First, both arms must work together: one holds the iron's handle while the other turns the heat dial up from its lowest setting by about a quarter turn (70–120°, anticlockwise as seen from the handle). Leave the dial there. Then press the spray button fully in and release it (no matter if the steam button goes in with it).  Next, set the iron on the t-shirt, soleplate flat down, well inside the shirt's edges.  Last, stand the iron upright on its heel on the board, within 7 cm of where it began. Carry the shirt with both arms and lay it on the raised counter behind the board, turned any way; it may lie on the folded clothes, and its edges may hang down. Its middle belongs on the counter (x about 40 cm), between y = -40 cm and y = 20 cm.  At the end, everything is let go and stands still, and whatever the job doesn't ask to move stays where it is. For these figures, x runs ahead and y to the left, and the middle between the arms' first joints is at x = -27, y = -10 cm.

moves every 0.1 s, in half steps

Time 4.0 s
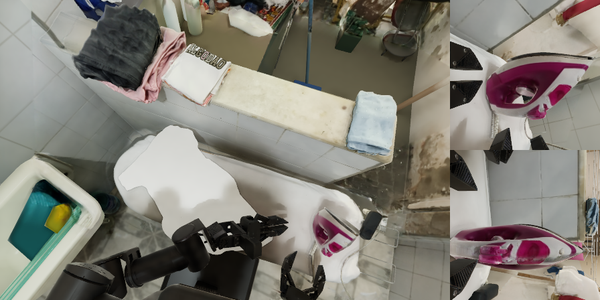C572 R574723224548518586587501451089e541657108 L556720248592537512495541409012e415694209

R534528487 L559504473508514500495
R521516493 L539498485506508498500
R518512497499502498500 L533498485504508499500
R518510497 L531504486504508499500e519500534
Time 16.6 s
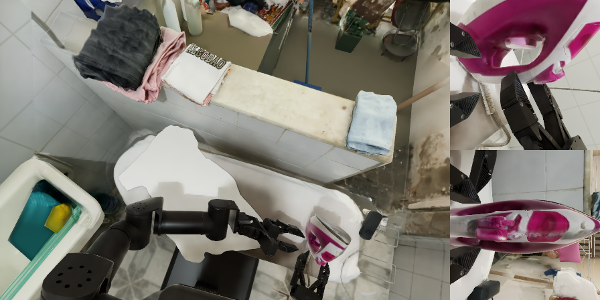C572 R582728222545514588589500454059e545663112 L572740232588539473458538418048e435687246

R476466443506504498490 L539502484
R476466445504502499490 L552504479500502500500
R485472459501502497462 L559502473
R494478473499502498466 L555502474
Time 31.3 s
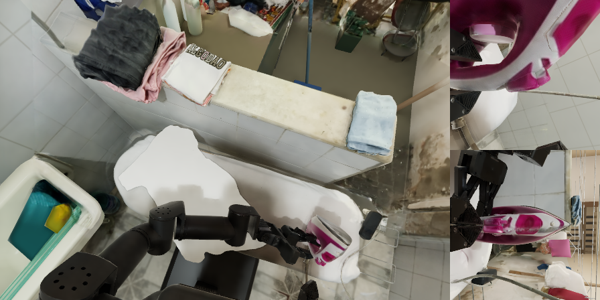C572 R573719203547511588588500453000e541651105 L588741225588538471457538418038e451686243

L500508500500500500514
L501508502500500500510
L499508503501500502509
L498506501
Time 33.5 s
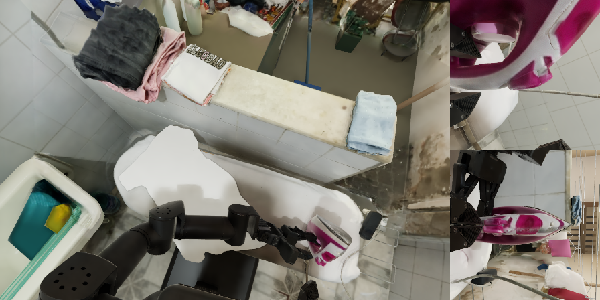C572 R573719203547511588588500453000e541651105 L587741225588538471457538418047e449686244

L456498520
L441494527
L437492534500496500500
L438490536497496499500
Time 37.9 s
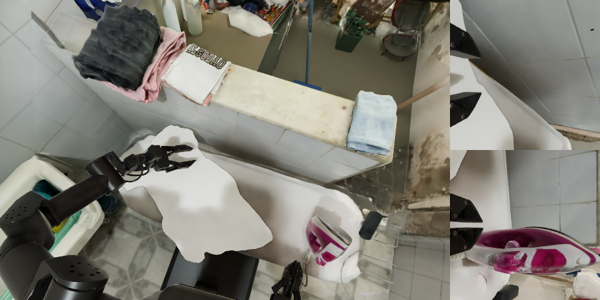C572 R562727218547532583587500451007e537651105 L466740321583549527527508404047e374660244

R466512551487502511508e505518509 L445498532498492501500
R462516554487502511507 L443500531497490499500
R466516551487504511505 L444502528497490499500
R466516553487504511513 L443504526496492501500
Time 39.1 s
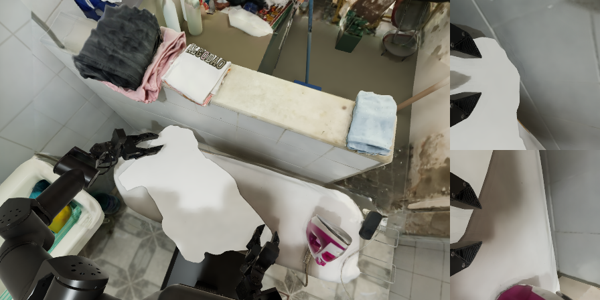C572 R542742245540568561584500446045e534676124 L428744338574554539546501411047e374660244

R483506533495502506500e511532541 L478496517499496498500
R489506524495500504500e525528534 L484496516
R493504519 L493494511
R494502514499500503505 L497494509502498499500
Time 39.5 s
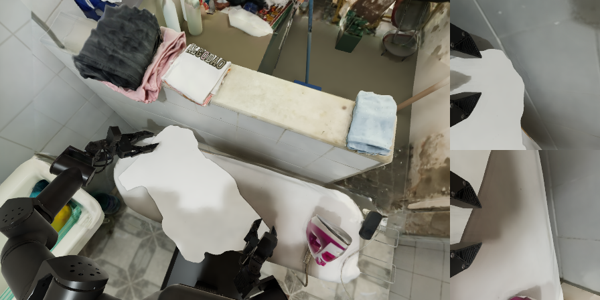C572 R540743250538571559584500446047e536681130 L424744340573555540548500412047e375661245

R490506509495500504505 L499494509
R495502510e526514523 L497496505
R499500511498502501500e536514522 L497496505501498497500
R495504512 L500494506
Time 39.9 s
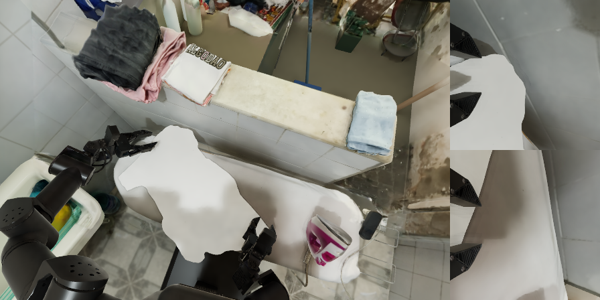C572 R539744251538573557583500445051e539683133 L421745341573555541549500413047e375661245

R493502511499500503500 L498496507
R494504506 L500496506
R499500504e516506512 L506494505
Re519504509 L509492501
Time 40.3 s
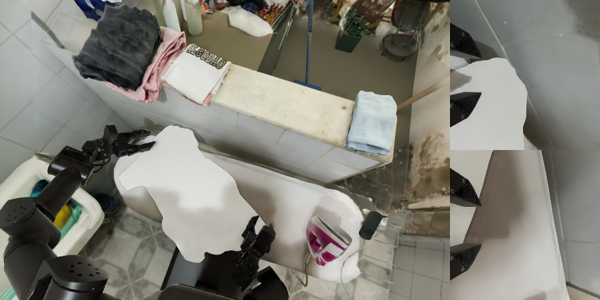C572 R539744252537574556583500444051e540684135 L420745342572555542550500413047e376662245

L509492501
L509494501
L509494501
L506496500
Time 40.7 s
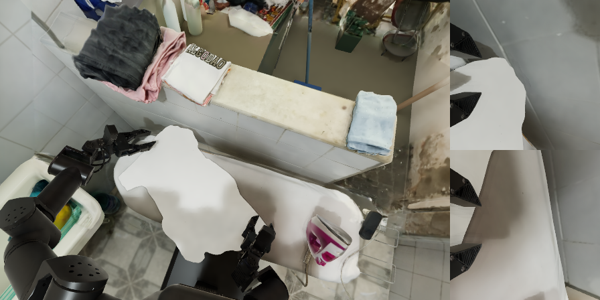C572 R539744252537574556583500445051e541684135 L421744342573554542549500413047e376662245

L504496501
hold
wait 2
R501500502501500497500 L506508498498498501500
R503500501507500496500 L510516497
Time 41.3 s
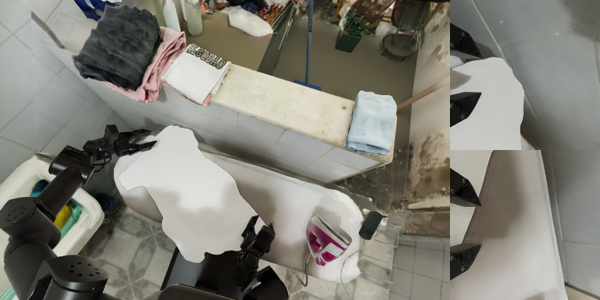C572 R539744253538573557583500445051e541684135 L422745343573554542550500413047e376662245

R504500501510500493500 L510526493
R503502495512498490500e524490488 L508532493
R501502496510498493500e525492492 L503524497
R501504496508498493500 L502518499
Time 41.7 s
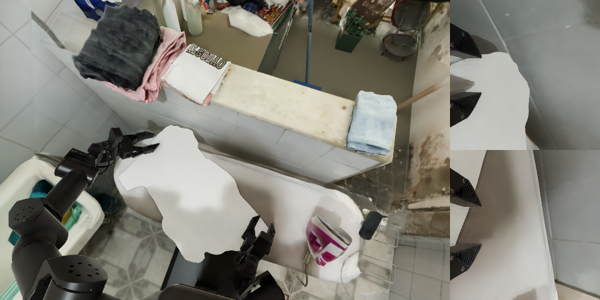C572 R540744253542565563583500445051e545683134 L423749342573555542550500413047e379665246

R500502500505498496500 L498514501
R496504495 L500512500
L500506500
hold
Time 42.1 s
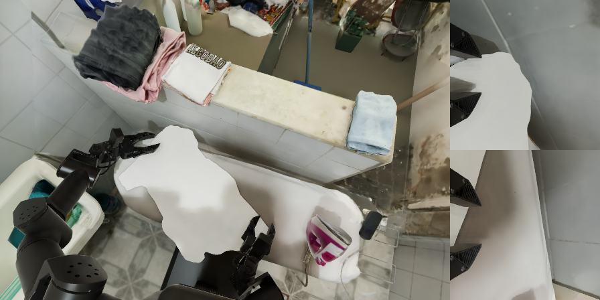C572 R540744253542564564584500445051e545683133 L423751342573554542550500413047e381667246

L497500499500500500487
L497500499500500500487
L497500499500500500473
L497498499500500500479
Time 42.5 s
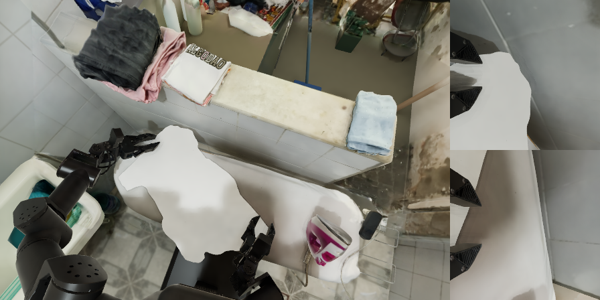C572 R540744252542564564584500445051e545683133 L423751342573554542550500413027e380667246

L497498499500500500469
Re512502505 L500496500500500500478
Re513502507 L494498495500492500487
R501500504 L487498492500484500487
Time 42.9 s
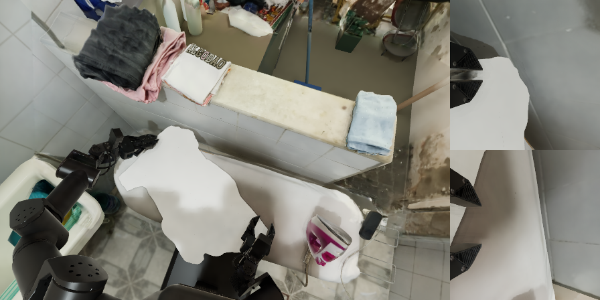C572 R540744252542564564584500446051e546683134 L423749342571553546554500416013e378665244

L474502479499474503488
L468504472499466503490
L467506462496464501490
L469510462494468502490
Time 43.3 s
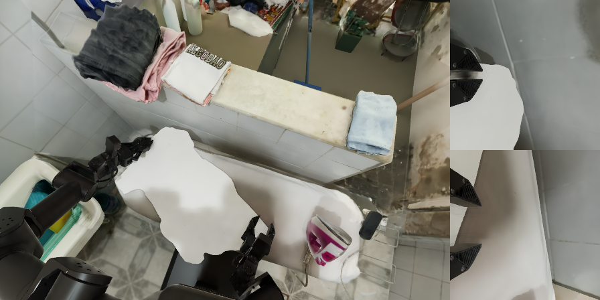C572 R540744253542564564584500445051e546683134 L416748340557553563574501433010e369658237

L482510470496482501491
L486506477498484501491e486492477
L485500486500482500491
L484502484497484499492
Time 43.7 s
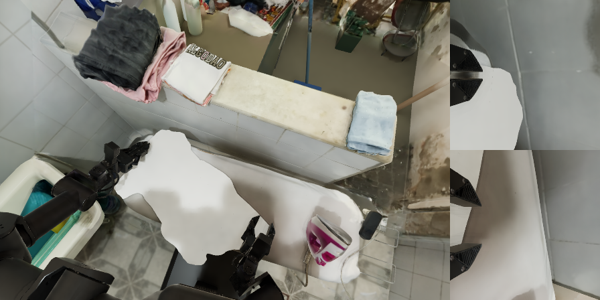C572 R540744253542564564584500445051e547683134 L413749336548554569582500443009e366655232

L488504487498486501492
L491500492500490500492
L493498492500490500492
L489498493500488500492
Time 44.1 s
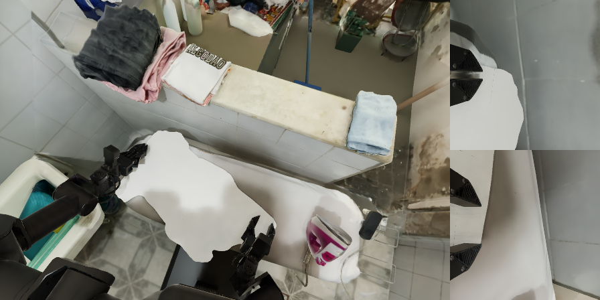C572 R540744253542564564584500445051e547683134 L411749334541555573587500451009e364654231

L491496492500488500492
L494498495500492500492
hold
hold
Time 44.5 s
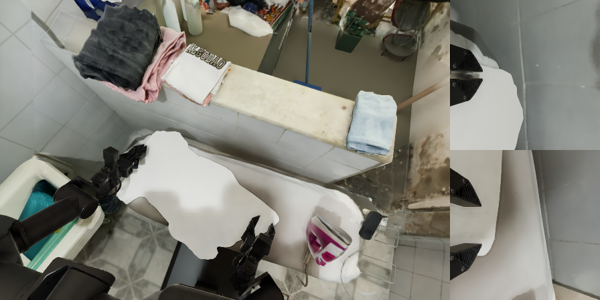C572 R540744253542564564584500445051e547683134 L410749333538555575589500455009e364653230

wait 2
R503508497
R509516495
R510522493
R510522491
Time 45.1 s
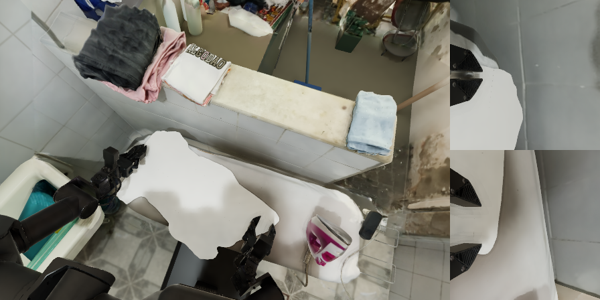C572 R541747252542564565584500446051e547682134 L410749333538555575589500455009e364653230

R508518491
R505514494
R503512497
R502510499
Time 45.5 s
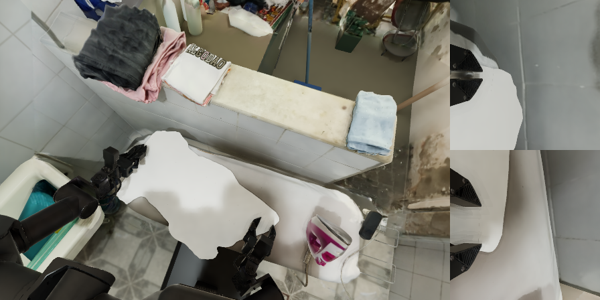C572 R542750251542564564584500446051e547682133 L410749333538555575589500455009e364653230

R500508500
R501506502
hold
hold
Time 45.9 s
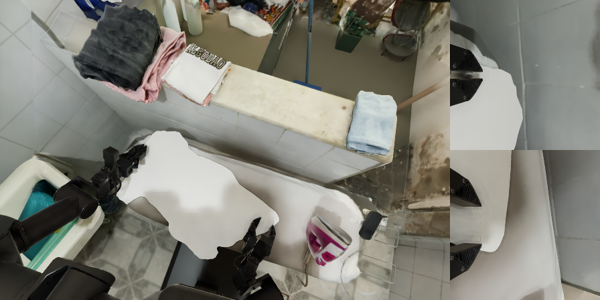C572 R542751251542564564584500445051e547683134 L410749333538555575589500455009e364653230

hold
hold
R501498502500500500483
R500498500500500500483
R502496499500500500470
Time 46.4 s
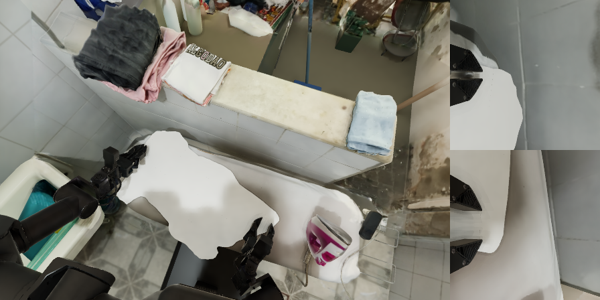C572 R542751251542564564584500445036e547683134 L410749334538555575589500455009e364653230

R502498499500502500478
R499498498500500500468
R494498500499498503476 L503502497
R491498499499498503484 L505502496
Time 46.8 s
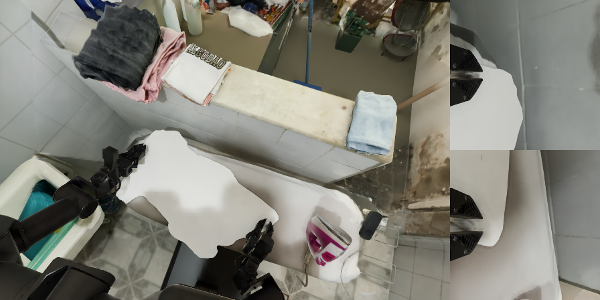C572 R543750251543564564583499445017e547683134 L409749334537555575589501455009e364653230

R491498499501500502484 L505502496
R491500499501500502484 L503502497
R491502499 L503502497
R489502499 L503502497
R491502499 L503502497
R491502499 L503502497
R492500500 L503502497
R492500500 L503502497
R492500500 L503502497
R492500500 L503502497
R492500500 L503502497
R492500500 L503502497
R492500500 L503502497
R492500500 L503502497
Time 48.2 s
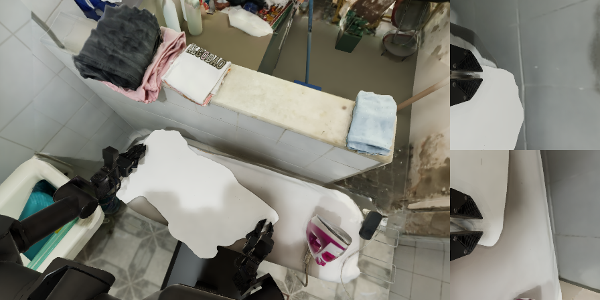C572 R543750251543564564583499444017e547683134 L409749334537554575589501455009e364653231

R490494503 L503496497500508500492
R489488504 L505490496500514500492
R485474507 L505478496500526500492
R484462509 L506470494498534501492
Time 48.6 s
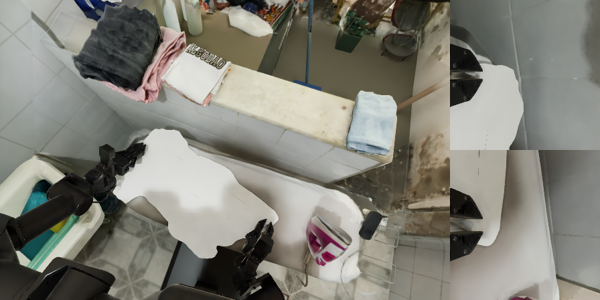C572 R543747251544564563583498444017e547683134 L410745334547554570583500444010e363650232

R481456514 L504464492499536503491
R478454517503496503490 L504462492501536502491
R493442532506492498489 L478452490505516503490
R502430546507488496500 L461434489509498501490
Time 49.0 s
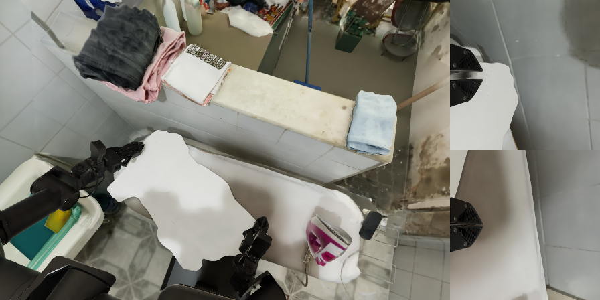C572 R537737255538564566586501449000e548683135 L411735331560551561571500430010e361642236

R504418560511484494500 L456434466509490501490
R500500500500500500500 L500500500500500500491
R500500500500500500500 L500500500500500500491
R496500499 L483458526512484492491
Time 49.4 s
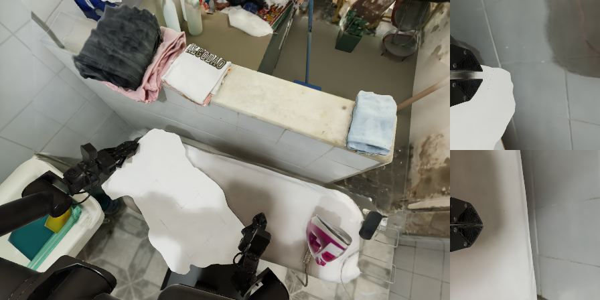C572 R535733258534564569589502454000e550684136 L409727330559546566574501433009e360634238

R511480515 L489490506
R511496503 L494504500
R511498501 L494498508
R511498501 L494496508
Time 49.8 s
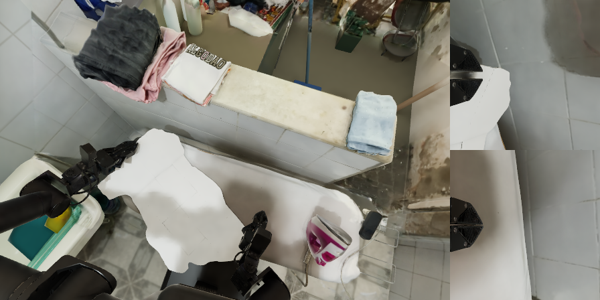C572 R535732259534563570589502455000e550684137 L409727329559547566574501433009e360632240

R509498501 L492496509
R505498503 L494496508
R503500501 L495496506
L497498503
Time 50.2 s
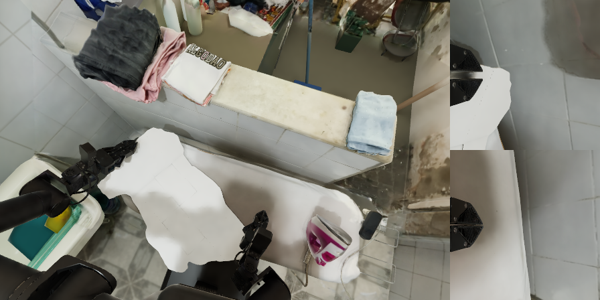C572 R536732260535562570589501454000e550684137 L409727330558547566574502433009e360631240

hold
hold
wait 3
R501502504502500499514 L495504497500496500492
R502504508502500499506 L491508492498492501492
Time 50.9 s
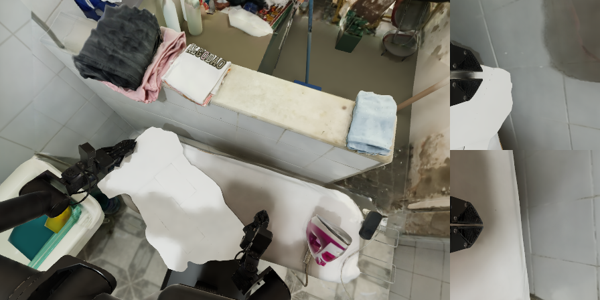C572 R537732260536562570589501454004e550684137 L407727330556547568576503435009e360631240

R503510518503498497507 L483518480496486499492
R506512527507498496500 L479524473494480500492
R508516531507498496512 L475532466494476500492
R506518534507496496510 L477532465494478500492
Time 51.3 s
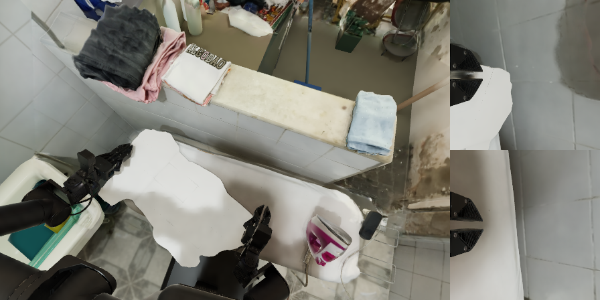C572 R539735265537557573589501455012e551686140 L402731327545548575585502448009e360630241

R507518536509496495515 L474532464494476500492
R508518533509498495511 L475528466494476500492
R508520533507498496515 L475528466494476500492
R507518536507496496511 L473530467494476500492
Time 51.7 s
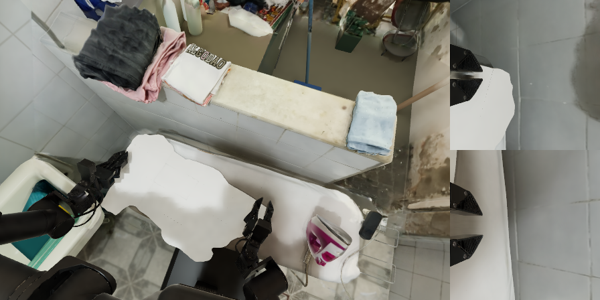C572 R541738272537551577590500457029e551687145 L395737321530551580594501465009e359632238

R509516535509496495515 L475528468494476500492
R508516531507498496511 L478526471496478499492
R504514520505498496507 L489518478497486499492
R501508516506498498510 L490516482497488499492
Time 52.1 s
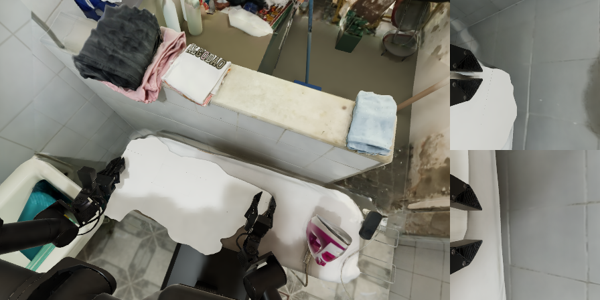C572 R542741278538546580591500458042e550689148 L390741317518553583598501478009e359635234

R500508515502500499508 L491512486497488499492
R500506515502500499506 L492512488497490499492
R502502512 L494510489497492499492
R500504508502498499500 L494510489497492499492
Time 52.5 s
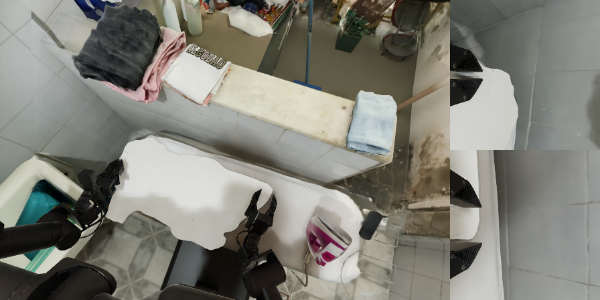C572 R543742280538545581591500458048e550690150 L388743315512554583599501485009e358636232

R498502507 L500508492
R500504506 L498508492498496501492
R498504507502498499500e512502511 L496508493498494501492
R500502508e512502513 L497508490497494499492
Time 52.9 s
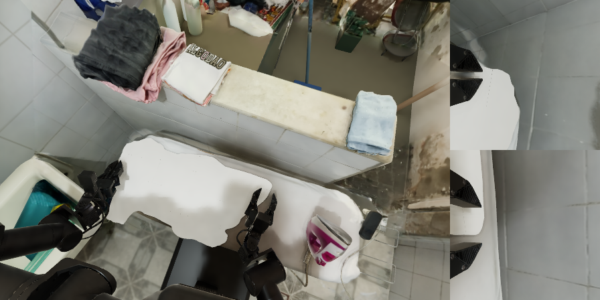C572 R543743281537544582591500458049e551690151 L386744314509555583599501489009e358637231

R499502504 L500504494
L503502495
L503502497
L503502497
L503502497
L503502497
L503502497
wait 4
R497510503502506499500
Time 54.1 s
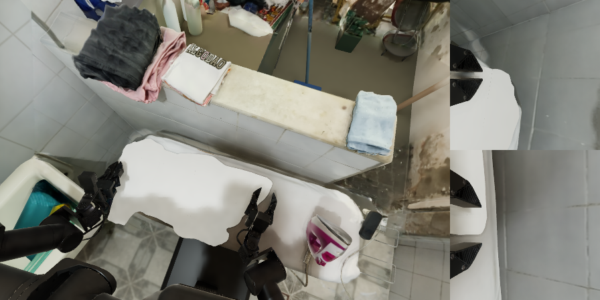C572 R543743282538543582591500458049e551690152 L387744313508555583599500490009e358637231

R493518504500512500500
R487524504498512501500
R489520506500510500500
R491520505500510500500
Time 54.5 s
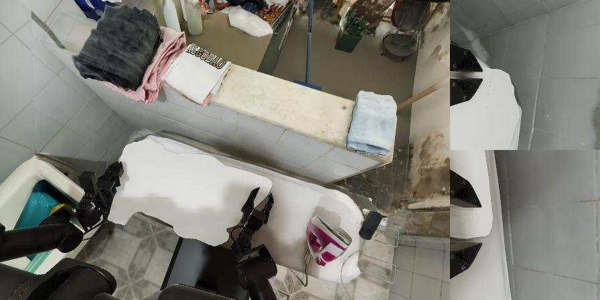C572 R542748282545544578587500450049e545692156 L387744313508555583599500490009e358637231

R493512504e505504523
R495508504e521502519
R499508504
R498508501
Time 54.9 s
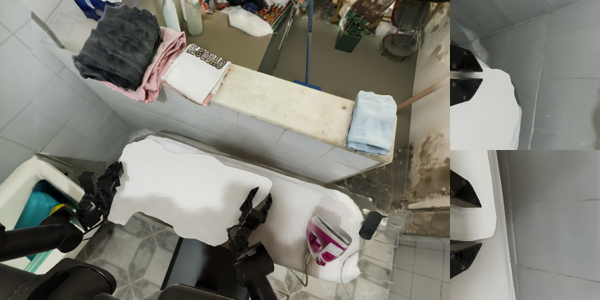C572 R541750283546544577586499449049e546693159 L387744313508555583599500490009e358637231

R498508501
R499506503e514500512
R498504501e514500510
hold
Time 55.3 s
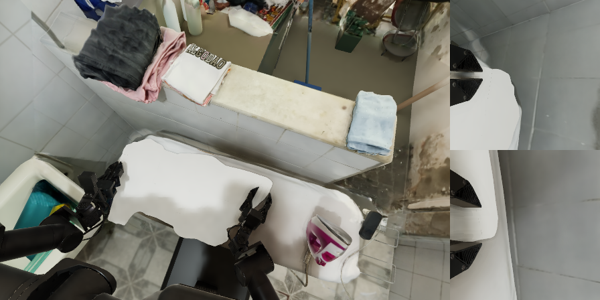C572 R541751283546543577586500449049e547693160 L387744313508555583599500490009e358637231

R499502498500500500485
R499500498500500500485
R499500498500500500472
R501500497500500500479
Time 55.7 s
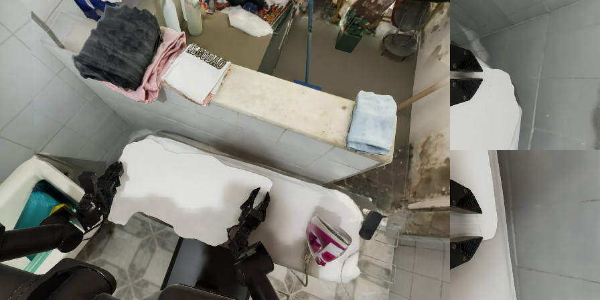C572 R541750283546543578586500449027e548693160 L387744313508555583599500490009e358637231

R501500497500500500469e518498509
R501498497500500500477e520498510
R501498502499498498488
R498500501500500500488
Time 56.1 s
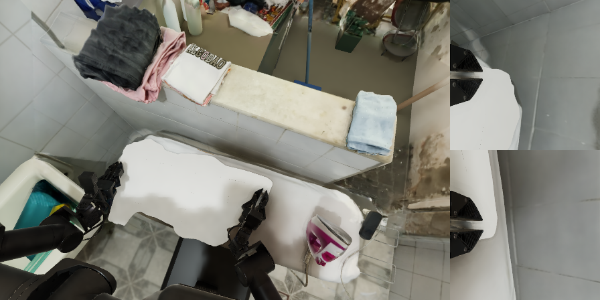C572 R541750283546543578586500449012e550693161 L387744313509555583599500490009e358637231

R498500501500500500488
hold
R496490501 L501494502500502500492
R492478502 L504490501502504499492
R487456506501498502490 L508478500503508501492
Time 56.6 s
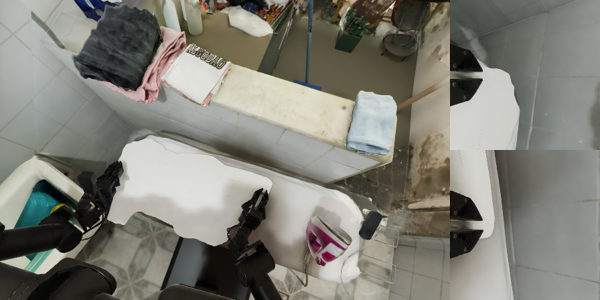C572 R541747283547544577586499449012e551692161 L387743313510554583599500488009e358636233

R482438510503496501490 L511472496503512501492
R478420515506494500490 L506454494504510501492
R476412518508494500490 L496440489506504498492
R476402522513492500490 L489428485506502500492
